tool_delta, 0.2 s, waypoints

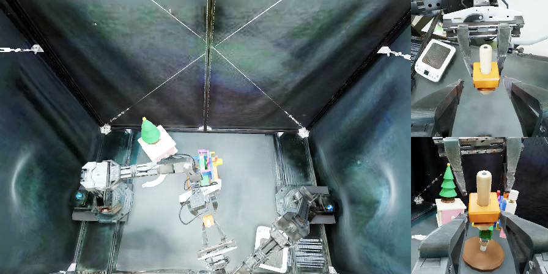R 36 956 92, -30 -18 94, 95 -14 28, 35. L 27 927 123, 33 63 -70, -94 16 -29, 49. Camera 1256, 2 90 44, 100 -2 0

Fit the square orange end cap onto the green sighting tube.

R500500500500500500465 L496503510497499499495
